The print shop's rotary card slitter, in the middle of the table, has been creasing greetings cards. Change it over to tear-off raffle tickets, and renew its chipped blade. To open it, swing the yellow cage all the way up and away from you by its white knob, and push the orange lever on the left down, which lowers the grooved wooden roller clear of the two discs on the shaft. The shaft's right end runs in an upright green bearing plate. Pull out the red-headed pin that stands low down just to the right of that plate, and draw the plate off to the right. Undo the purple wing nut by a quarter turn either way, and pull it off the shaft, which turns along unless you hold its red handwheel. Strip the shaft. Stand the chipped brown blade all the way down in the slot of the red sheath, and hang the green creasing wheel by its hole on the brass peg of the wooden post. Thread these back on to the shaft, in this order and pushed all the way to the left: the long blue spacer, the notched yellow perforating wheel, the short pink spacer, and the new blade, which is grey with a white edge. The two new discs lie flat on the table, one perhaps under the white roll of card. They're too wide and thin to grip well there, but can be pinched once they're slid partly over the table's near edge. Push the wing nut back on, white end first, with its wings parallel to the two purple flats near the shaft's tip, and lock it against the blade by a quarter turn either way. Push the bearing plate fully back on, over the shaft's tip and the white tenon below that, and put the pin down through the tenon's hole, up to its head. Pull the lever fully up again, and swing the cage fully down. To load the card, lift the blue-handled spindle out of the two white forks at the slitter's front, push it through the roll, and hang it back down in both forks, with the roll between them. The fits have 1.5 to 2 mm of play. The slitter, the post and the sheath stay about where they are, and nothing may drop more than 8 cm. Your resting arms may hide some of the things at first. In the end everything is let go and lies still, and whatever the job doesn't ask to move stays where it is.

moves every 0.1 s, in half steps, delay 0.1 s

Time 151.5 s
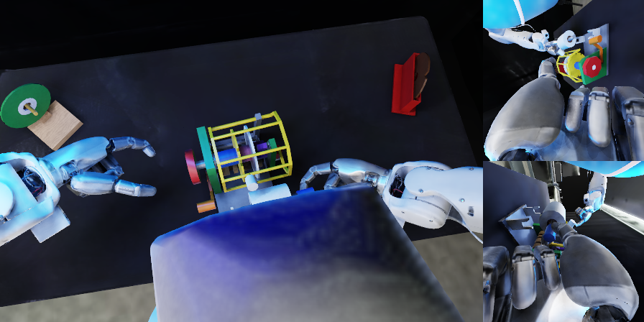C576 R532671276411519458513424437017e631591250 L459644279578558479478558579084e392593190

R457520499
R478510500
R495502497
hold
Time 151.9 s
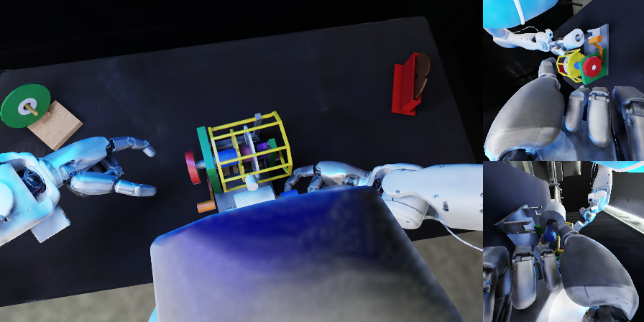C576 R526675275411519458514423437017e626594258 L459644279578558479478558579084e392593190

hold
R500516498
R498530498500498500490
R498536498
R498540498
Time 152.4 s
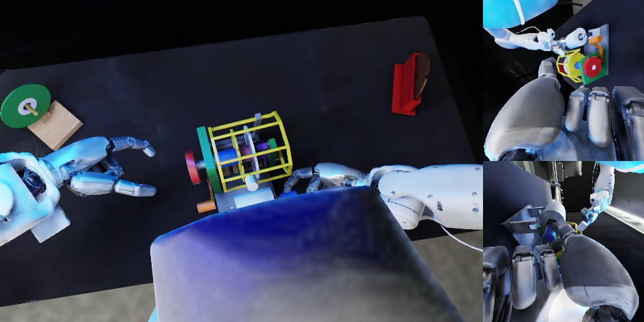C576 R526679275411519457514423437017e624596260 L459644279578558479478558579084e392593190

R498538500
R498536500
R498532498
R498528498
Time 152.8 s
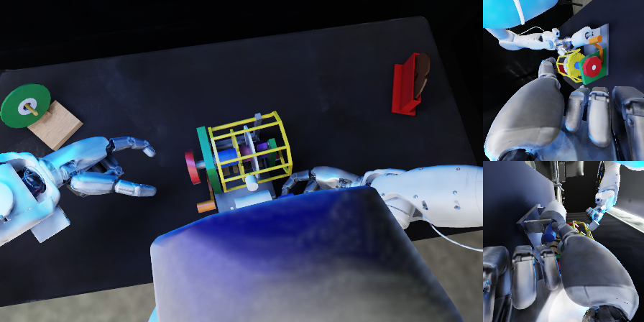C576 R526687275411519457514423437017e621601263 L459644279578558479478558579084e392593190

R500514500e501516494
Re506510491
hold
hold
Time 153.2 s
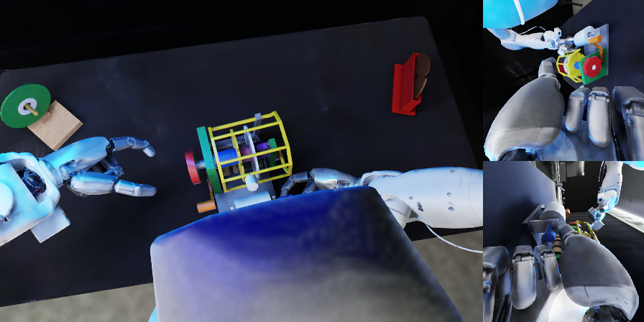C576 R526690275411518457514423437017e620604263 L459644279578558479478558579084e392593190

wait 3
R500502500500500500526
R500502498500498500526
R500500500500500500517
hold
